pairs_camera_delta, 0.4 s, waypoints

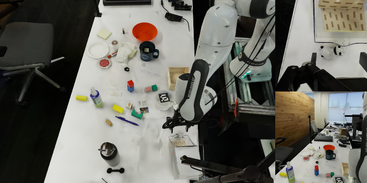R 219 209 1026, 4 79 61, -100 8 -5, 76. Camera 1056, 1 -47 -88

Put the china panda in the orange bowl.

position x=+5 y=+30 z=+27 rotation rx=+0.2 ry=-0.5 rz=-1.1
